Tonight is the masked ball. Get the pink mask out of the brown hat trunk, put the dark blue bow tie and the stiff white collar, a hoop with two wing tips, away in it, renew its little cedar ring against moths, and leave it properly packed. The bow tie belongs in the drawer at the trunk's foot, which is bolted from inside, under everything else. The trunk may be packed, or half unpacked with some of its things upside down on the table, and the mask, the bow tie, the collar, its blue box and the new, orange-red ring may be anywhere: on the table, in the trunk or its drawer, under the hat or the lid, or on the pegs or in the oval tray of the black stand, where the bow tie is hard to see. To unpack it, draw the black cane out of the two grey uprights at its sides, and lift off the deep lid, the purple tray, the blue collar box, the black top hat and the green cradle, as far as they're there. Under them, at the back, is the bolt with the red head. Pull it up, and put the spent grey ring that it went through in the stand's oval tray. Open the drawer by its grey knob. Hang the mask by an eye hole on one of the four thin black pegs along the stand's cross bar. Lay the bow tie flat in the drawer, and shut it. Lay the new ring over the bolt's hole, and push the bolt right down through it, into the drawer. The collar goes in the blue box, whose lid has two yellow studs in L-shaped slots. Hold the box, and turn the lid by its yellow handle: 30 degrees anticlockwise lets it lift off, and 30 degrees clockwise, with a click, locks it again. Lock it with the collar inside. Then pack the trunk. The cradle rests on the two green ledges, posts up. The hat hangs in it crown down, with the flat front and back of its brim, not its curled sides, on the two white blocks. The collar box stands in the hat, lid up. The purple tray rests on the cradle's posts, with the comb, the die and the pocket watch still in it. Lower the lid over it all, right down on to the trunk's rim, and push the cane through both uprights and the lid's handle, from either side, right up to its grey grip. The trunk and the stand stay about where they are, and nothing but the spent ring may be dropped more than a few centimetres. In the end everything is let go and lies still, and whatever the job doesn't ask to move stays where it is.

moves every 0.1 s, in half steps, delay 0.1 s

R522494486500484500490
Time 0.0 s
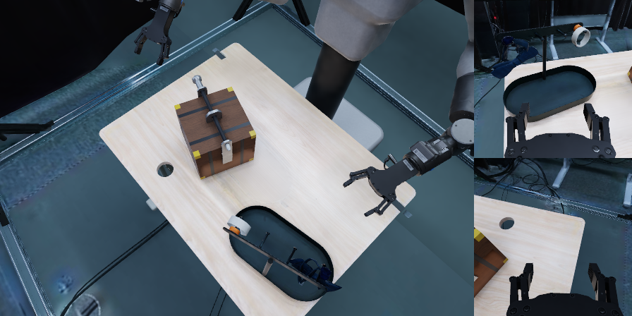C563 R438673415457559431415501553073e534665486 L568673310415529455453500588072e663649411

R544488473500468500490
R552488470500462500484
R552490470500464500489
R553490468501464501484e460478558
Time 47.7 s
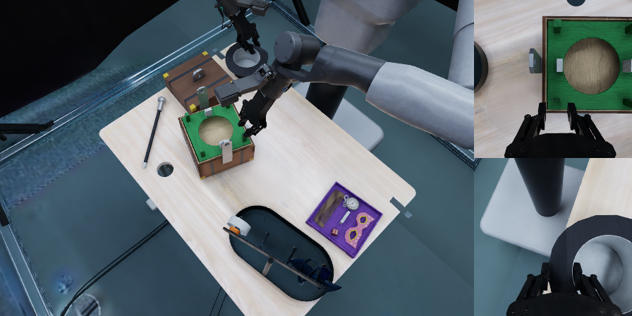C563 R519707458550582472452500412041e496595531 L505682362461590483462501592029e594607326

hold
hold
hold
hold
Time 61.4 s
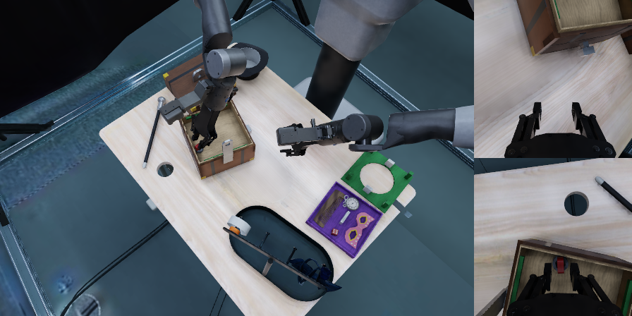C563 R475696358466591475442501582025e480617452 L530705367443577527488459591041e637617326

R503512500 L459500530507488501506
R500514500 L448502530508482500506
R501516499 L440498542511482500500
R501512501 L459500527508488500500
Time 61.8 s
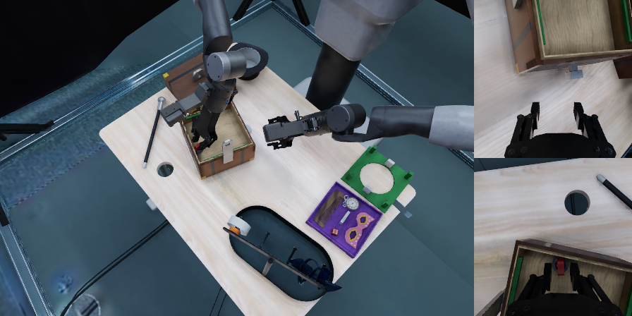C563 R475698358466591475442501581025e480617452 L520705374439575525478453585047e629623327

R503506500 L465500522504492501500
R503504500 L468502519506490500500
L468498522506490500500e480530514
L475500514503492500500e486528514
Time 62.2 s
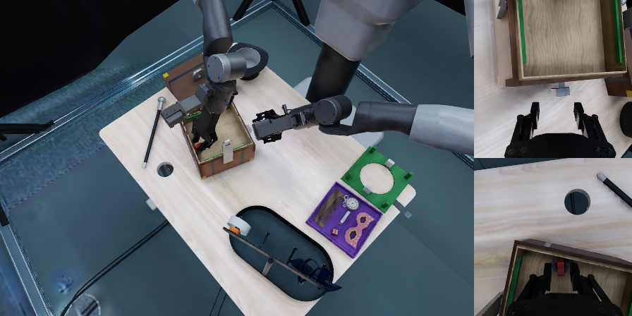C563 R475698358466591475442501582025e480618452 L514705377438575524472451582047e624627328

L480500514504494501500
L486500511503494500500
L487500507
L487500510503498500500
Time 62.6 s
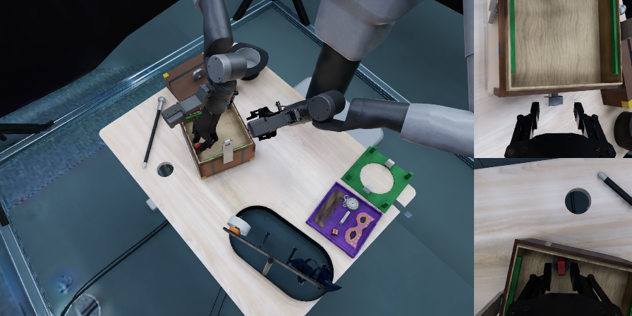C563 R475698358466591475442501581025e480618452 L511705379437574523469449580047e622631330

L487500507503496500500
L489500506
L489500506501496501500
R500500500500500500475 L493500504
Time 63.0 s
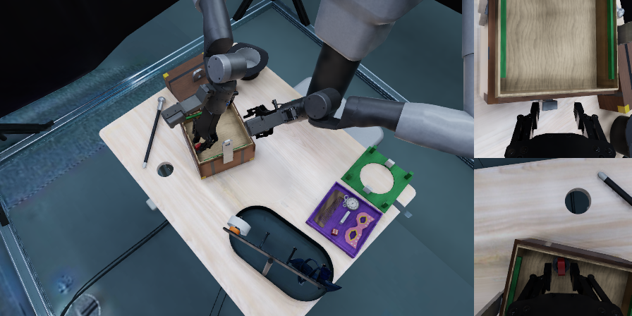C563 R475699358466591475442501581025e481618452 L509705380436574522467448579047e620632330

R499500499500500500475
R499500499500500500486
R500500500500498500492
R500500500500498500492
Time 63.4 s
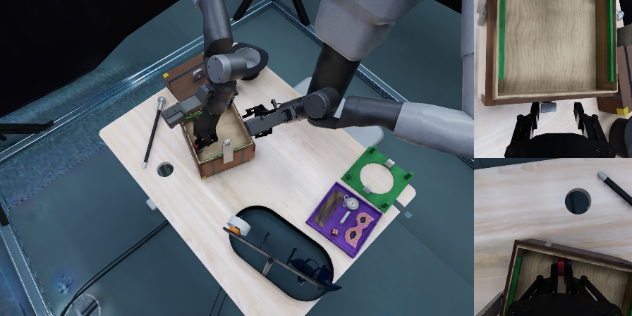C563 R475699358466591475442501581009e481618451 L509705381436574522467448579047e620633331

R500500500500500500492
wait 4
R500490500 L499512501500500500505
R500484500 L500524503501500499505
R499482499 L501524501
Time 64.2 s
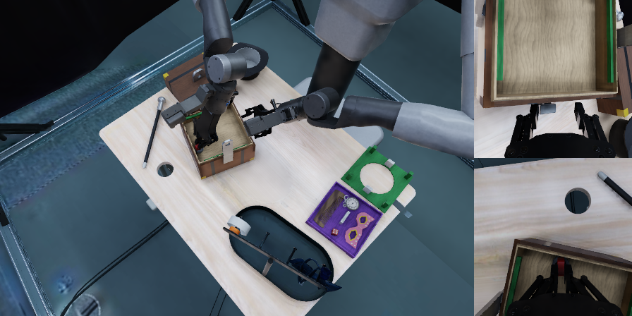C563 R475698359466591475442500581009e480618452 L508707381436573522467447578051e620633331

R499480499 L503522500
R499480499 L503518500
R499480499 L503518500
R499488499 L501512499
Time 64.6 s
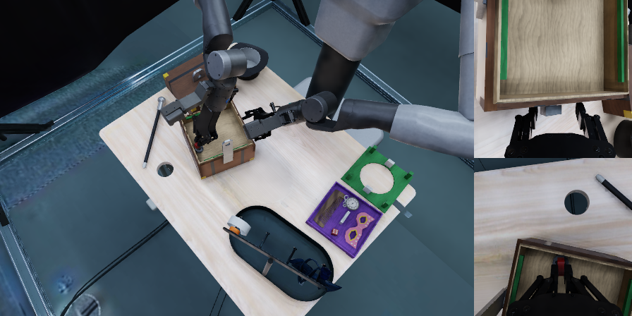C563 R475695359466591475442501581009e480616452 L508710381436574523467447578051e619634332

R499486499 L501510499
R499484499 L503512500
R499482499 L503514500
R499484499 L503514500
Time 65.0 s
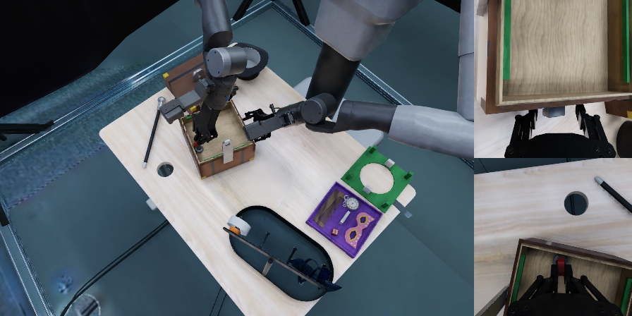C563 R475693358466591475442501581008e480616452 L508712381436574523467447578051e619635332

R499488499 L501508499500500500460
R499492499 L501504501500500500460
R497496500 L501504499500500500460
R497496500 L501502501500500500471
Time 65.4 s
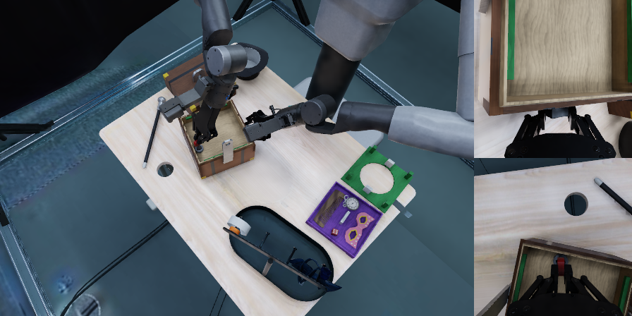C563 R475692358466591475442501581008e479615452 L508712381436574523467447578029e619635333

R499496499 L501502501500500500471
R499496499 L501502501500502500471
hold
hold
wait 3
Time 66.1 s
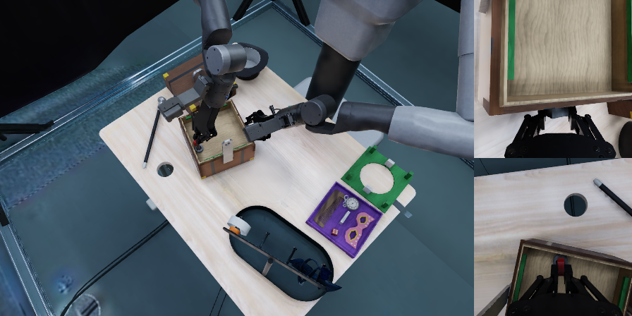C563 R475692358466591475442501581009e479615452 L509712381436573523467447578029e620635332

hold
L514502506
L528502511
L551502522
L565502528
L553500523
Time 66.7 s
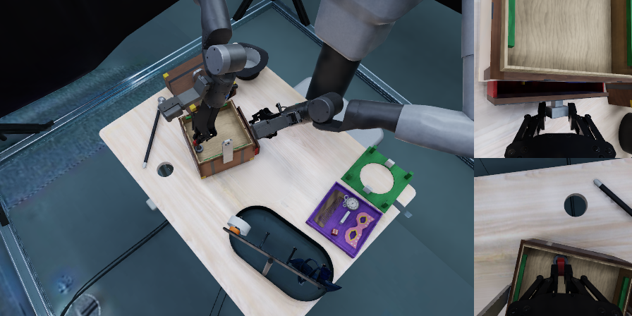C563 R475692358466591475442501581009e479615452 L518712385436573523467447578029e625634332

L551500522
L553500523
L551500522e543500508
L530500512e528504508
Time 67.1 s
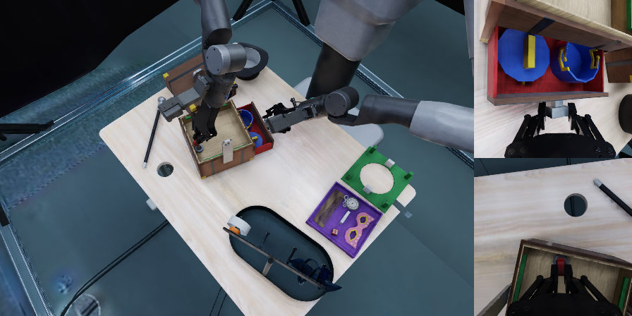C563 R475692358466591475442501581009e479615452 L526712389436573523467447578029e631633332

L526500511
L526500511
L527500512
L521500510
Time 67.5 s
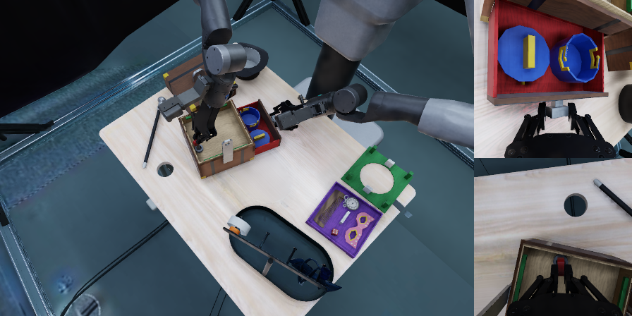C563 R475692358466591475442501581009e479615452 L531712390436574523467447578029e635633333

L518500510
L517500508
L517500508
L516500507
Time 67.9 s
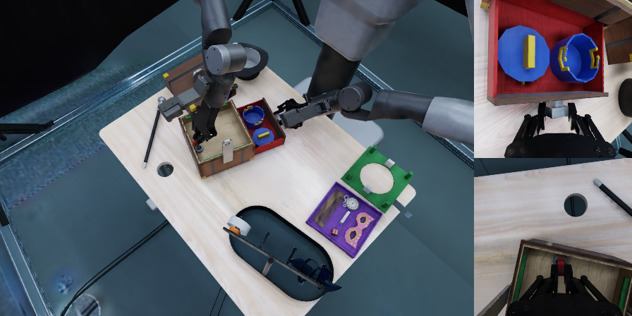C563 R475692358466591475442501581009e479615452 L534712392436574523467447578029e637633333

L514500506
L510500504500500500521
L506500503500500500521
L503500503500500500519
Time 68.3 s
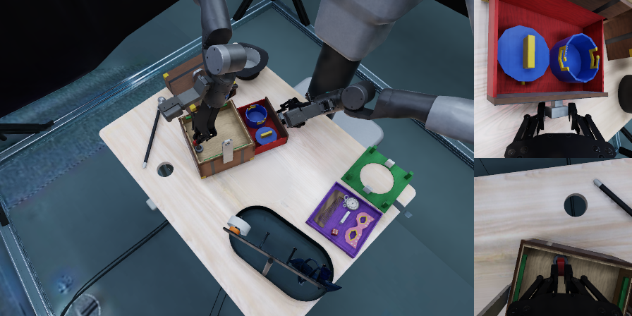C563 R475692358466591475442501581009e479615452 L535712393436573523467447578045e638632334

hold
hold
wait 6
R501508501 L500474497
R503514503 L500448497
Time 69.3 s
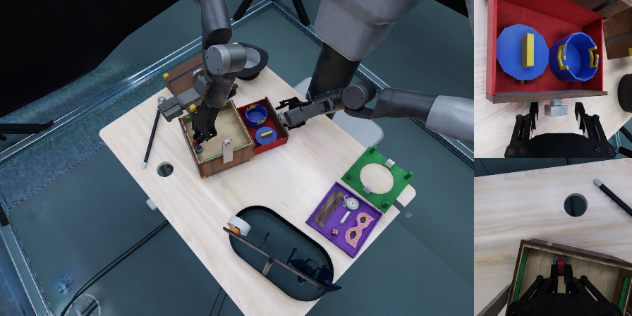C563 R475692358466591475442501581009e479615452 L536711393437574523466447578049e639631333

R503522503 L493428490497498503500
R501528504 L490424485493498504500
R501522501 L490444487494498503500
R501522501 L483464466484494504495
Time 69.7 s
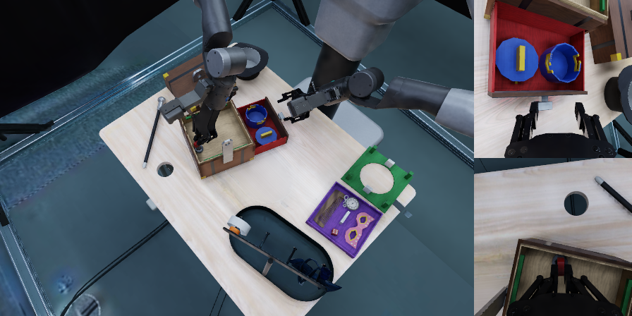C563 R475695359466591475442501581009e480617452 L535698391435574520466449579049e640628332

R503524500 L478474442473488507495
R501520501 L481480462482492507500e503508506
R501510501500500500514 L481484465483492506494e501512507
R500506500500500500513 L478484445475488506495
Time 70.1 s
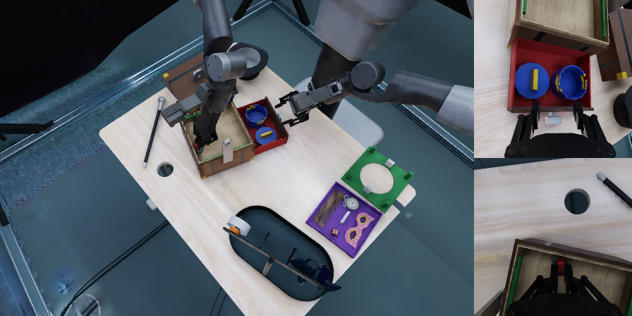C563 R475698359466591475442501581010e480618452 L532695381432573503462461584043e640628332

R501506501500500500511 L481486459480492506500
R501506501 L480486458480492506494
R501504501 L478486439473486507495
R501504501 L481490456480490506500
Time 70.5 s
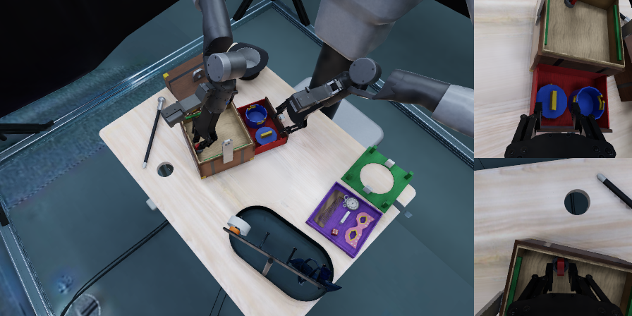C563 R475698359466591475442501581021e480617452 L528692369429568483456476586036e638630332

R503480500 L484490459480492506495
R503456500 L480486441473488507495
R500458497 L484492456482490504500
R520468508500490500500 L481490456480490506494e492522511
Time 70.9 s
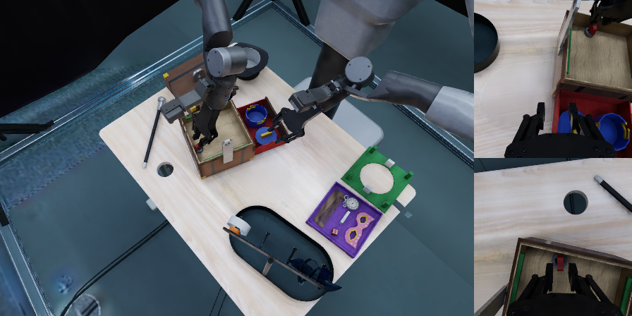C563 R475692359466591475442501581021e479615453 L525690360428563470451486586032e635633333

R541470524503482500500 L477486441472488506495e487528516
R534474517501486499500 L484494456480490503500
R541486518501482499500 L485492461482492504494
R554492528503476500500 L481488451477490506494
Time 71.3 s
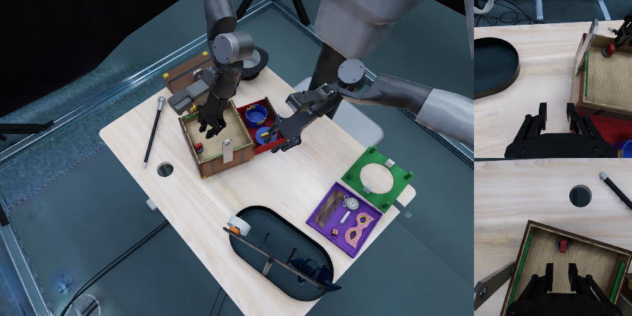C563 R484687363470591472431500573021e477613457 L521687349429552453444499583024e633636335

R558494529503476500500 L483492452479490504500
R557494531503474500500 L481490451477490506495e489526517
R561494535503472500500 L480488446476488507495e492530523
R555496529501476499500 L485496452482488504500
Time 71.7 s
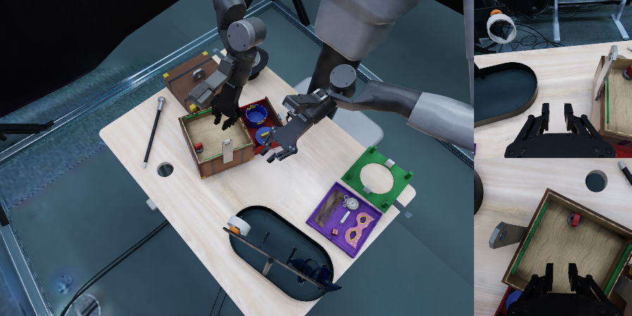C563 R496685370476592469419499559021e475611461 L518684338431540440438510578018e630640337

R557498531501474499500 L482494446476488504495
R558502538503468500500e492480517 L478488434469486506495
R543504528503476500500e493476510 L483494455480490506500e490530527
R533508527503476500500 L483496455480490506500e495536534
